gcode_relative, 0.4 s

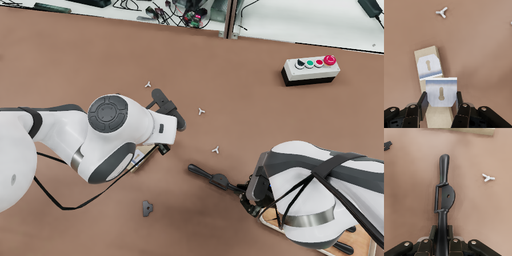R 360 -98 30, 15 54 -83, 96 -28 0, 19. L 476 163 57, 35 -7 -93, -66 -73 -19, 44. Camera 158 5 771, 45 8 -89, 17 -98 0

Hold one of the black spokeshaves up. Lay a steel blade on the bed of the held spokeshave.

T1 G91 G1 X0.3 Y-0.1 Z-13.4 A0.1 B-0.1 C0.0 S0.1
T2 G91 G1 X-28.0 Y-62.7 Z3.4 A18.7 B-1.2 C-45.0 S4.7
